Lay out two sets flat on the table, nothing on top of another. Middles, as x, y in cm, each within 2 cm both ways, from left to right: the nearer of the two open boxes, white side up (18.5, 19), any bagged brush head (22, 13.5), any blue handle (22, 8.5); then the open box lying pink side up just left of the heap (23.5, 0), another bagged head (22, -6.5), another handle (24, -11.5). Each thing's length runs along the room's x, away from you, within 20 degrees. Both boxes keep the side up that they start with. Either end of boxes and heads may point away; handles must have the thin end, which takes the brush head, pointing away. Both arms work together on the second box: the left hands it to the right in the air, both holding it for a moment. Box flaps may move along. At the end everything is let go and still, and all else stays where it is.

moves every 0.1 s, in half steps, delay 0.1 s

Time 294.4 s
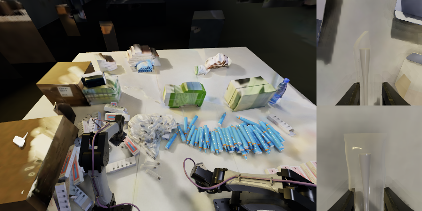C545 R554717308494597525597500524026 L423714372476596512550501587022

L500500496538500478508
L499486512552500474507
L498482525559502471500
L501488530547504478500
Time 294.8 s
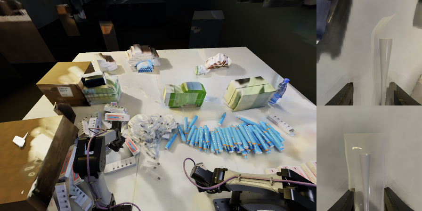C545 R554717308494597525597500524026 L423717367484596524548486587033

L503494530532506488500
L504500529521506493495
L504504518514506496495
L502506510507504497491
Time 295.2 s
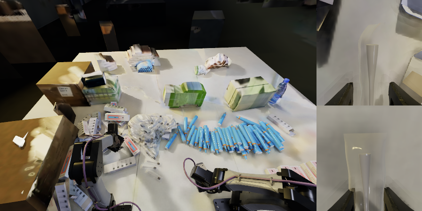C545 R554717308494597525597500524026 L423716370490592537546471584031

L502508504505504497491
L501506502504504498491
L501504502504504498491
L500504500504504498494
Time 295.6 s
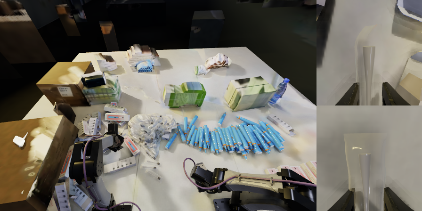C545 R554717308494597525597500524026 L424716371491592539546470583019

L500504500
L500504500
L500504500
L502504499
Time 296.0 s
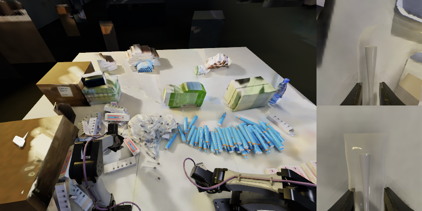C545 R554717308494597525597500524026 L424716371491592539546469583015

L497502495489504505500
L494498492477504513500
L493496490465502520500
L489492485459502526500
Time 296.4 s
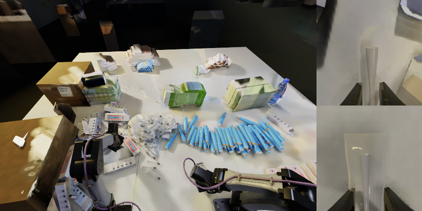C545 R554717308494597525597500524026 L423716371489593534547474585015

L490498474453502528500
L485502463451500527500
L481504458449498528500
L482502456447498529500
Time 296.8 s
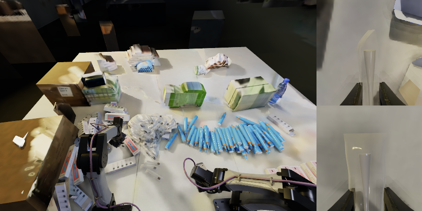C545 R554717308494597525597500524026 L423716372479596517550496586015

L483500457448498531500
L483498457450498530500
L481496454448498531500
L480494452448498531500
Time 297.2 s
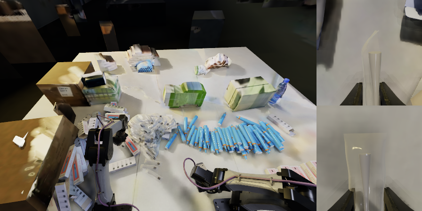C545 R554717308494597525597500524026 L422717371467594497550520584015

L482494456459498526500
L484496457471498518500
L490494463480496509519
L494494472485496507519
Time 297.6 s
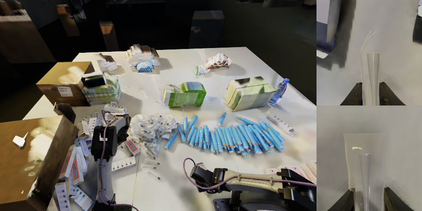C545 R554717308494597525597500524026 L421717369458589483547537580019

L497496484503498497520
L501504493520498486510
L503508497534498478506
L511512504544500471500
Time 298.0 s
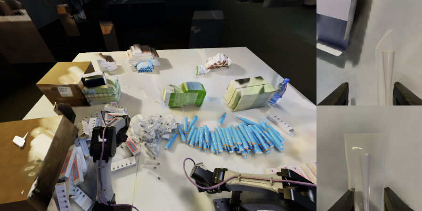C545 R554717308494597525597500524026 L420716367458589485546536581042

L510512507547500467500
L511512510548502465500
L512510512534504473500
L510506513520506482500
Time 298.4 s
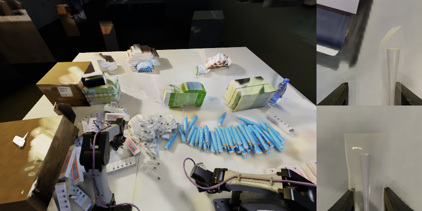C545 R554717308494597525597500524026 L420717366469595505548511587042

L510502513508506490500
L510502507505504491500
L506502499502502495500
L503502497
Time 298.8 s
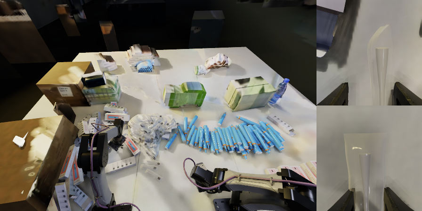C545 R554717308494597525597500524026 L421717367474596511549503587042

L499500494
L499502494
L500500491
L498502492
L498502492
L499500494
L499500494
L499500494
L499500494
L499500494
L499500494
L501500493
L499500494
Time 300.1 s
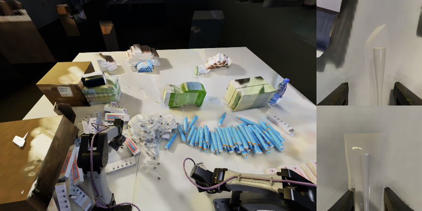C545 R554717308494597525597500524026 L421718368475596512550502587042

L501500493
L501500493
L501500493
L501500493
L501500493
L501500493
L504500498497500499495
L506498504497500499495
L504498505499500498494
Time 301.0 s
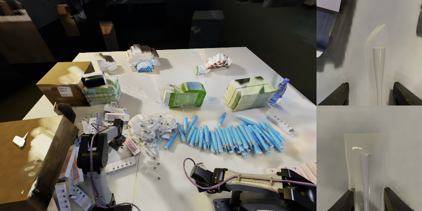C545 R554717308494597525597500524026 L421718368476596512550501587039

L504498505498500501494
L503498505498500501494
L502498504498500501494
L502498504498500501494
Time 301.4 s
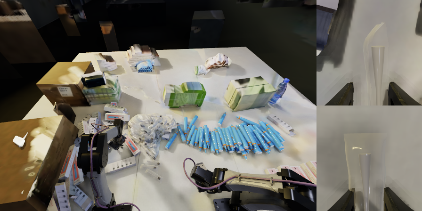C545 R554717308494597525597500524026 L422718368476596512550501587031

L503498505498500501494
L503498505498500501494
L501498506499500503494
L501498506499500503494
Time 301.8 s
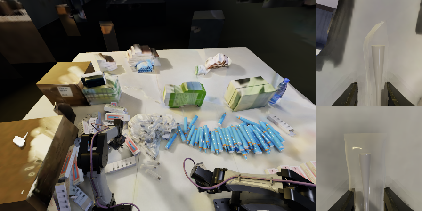C545 R554717308494597525597500524026 L422718368477596512550501587023

L501498506499500503494
L501498506499500503494
L501498506499500503494
L501498506501500502494
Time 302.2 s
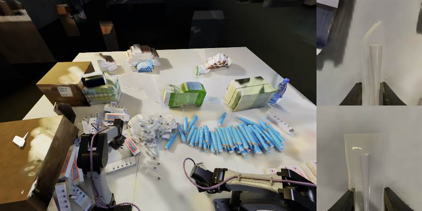C545 R554717308494597525597500524026 L422718368477597512550502587015

L499498507501500502495
L497498508
L498498510
L500498509
